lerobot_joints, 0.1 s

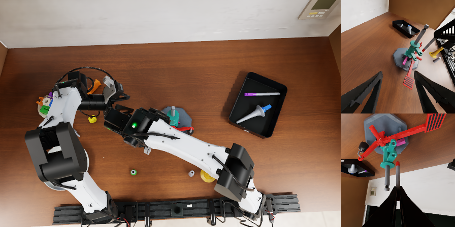R joints 60 120 111 -78 43 -92, 307 53 199, 62 -29 -73, 47 88 5, 7. L joints 11 112 81 -62 60 79, 372 171 148, 13 -87 -48, -94 -26 23, 63. Camera 30 31 903, 37 -2 -93, -5 -100 0
{"right_j1.pos": 60.1, "right_j2.pos": 119.6, "right_j3.pos": 111.2, "right_j4.pos": -77.9, "right_j5.pos": 43.2, "right_j6.pos": -92.3, "right_grip.pos": 8, "left_j1.pos": 11.5, "left_j2.pos": 112.5, "left_j3.pos": 80.9, "left_j4.pos": -61.7, "left_j5.pos": 60.4, "left_j6.pos": 79.0, "left_grip.pos": 67}

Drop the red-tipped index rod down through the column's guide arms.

{"right_j1.pos": 60.6, "right_j2.pos": 120.2, "right_j3.pos": 109.3, "right_j4.pos": -77.5, "right_j5.pos": 45.3, "right_j6.pos": -93.7, "right_grip.pos": 0, "left_j1.pos": 8.0, "left_j2.pos": 113.6, "left_j3.pos": 75.9, "left_j4.pos": -60.7, "left_j5.pos": 61.4, "left_j6.pos": 78.9, "left_grip.pos": 68}
